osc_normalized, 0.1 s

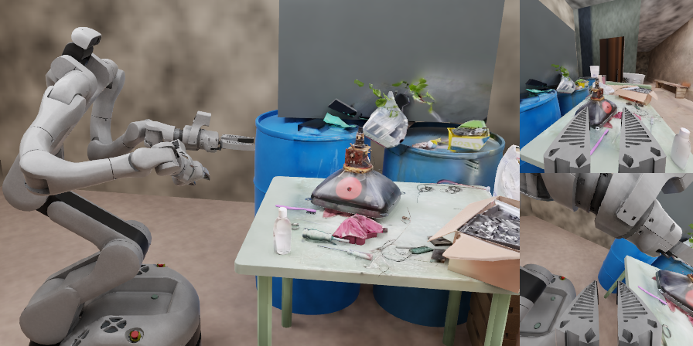R 383 -89 169, 19 84 -52, 93 2 37, 45. L 556 -17 278, 99 8 -13, 8 -100 0, 75. Base. Camera 617 -1819 827, -1 94 -34, 100 2 0

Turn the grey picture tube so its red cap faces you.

[0.000, 0.000, 0.000, 0.000, 0.000, 0.000, 0.24, 0.000, 0.000, 0.000, 0.000, 0.000, 0.000, -0.27, 0.030, -0.003, 0.004]
